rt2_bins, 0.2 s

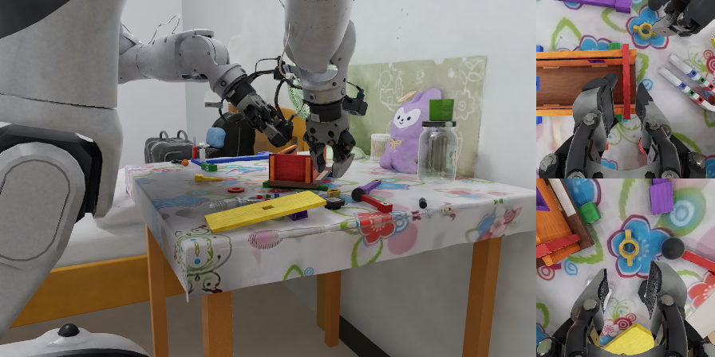R 419 -141 60, 26 22 -94, 45 -89 -9, 40. L 374 -25 109, 52 -48 -70, -68 -73 0, 18. Camera -22 -813 207, 41 89 -20, 91 -42 0

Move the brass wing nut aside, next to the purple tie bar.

0 129 128 126 117 121 135 170 128 128 128 128 128 128 217
